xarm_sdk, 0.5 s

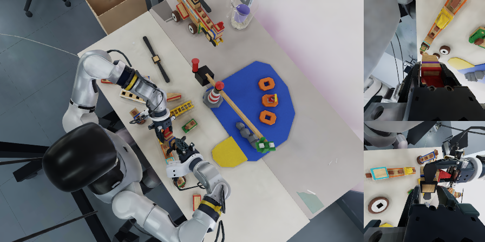R 197 -82 178, -6 81 -58, 37 56 74, 31. L 181 -34 156, -31 -61 -72, 90 5 -44, 31. Camera 177 -135 900, 11 15 -98, 78 -63 0
right.set_servo_cartesian([196.6, -82.1, 177.9, 128.0, -19.4, 169.8])
right.set_gripper_position(316)
left.set_servo_cartesian([180.5, -34.2, 156.1, -149.0, 32.4, 111.3])
left.set_gripper_position(323)

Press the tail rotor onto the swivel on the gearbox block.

right.set_servo_cartesian([186.1, -67.5, 167.0, 129.0, -20.0, 171.3])
right.set_gripper_position(0)
left.set_servo_cartesian([184.7, -41.0, 163.5, -149.6, 33.9, 111.1])
left.set_gripper_position(0)
